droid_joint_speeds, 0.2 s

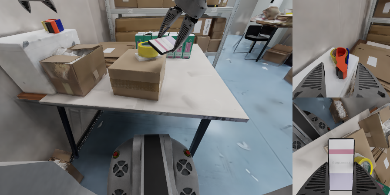R joints 77 -26 -156 -95 57 25 52, 273 -64 1037, 26 38 -89, 61 65 46, 75. L joints -46 55 113 -63 -123 47 40, 514 538 1142, 78 36 -51, 40 -92 -4, 101. Base. Camera -233 27 1162, 78 0 -63, -1 -100 -2

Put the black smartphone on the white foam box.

[0.37, 0.03, -0.11, -0.19, 0.57, -0.61, -0.12, 0.72, 0.00, 0.00, 0.00, 0.00, 0.00, 0.00, 0.00, 0.15, 0.000, 0.000, 0.00]
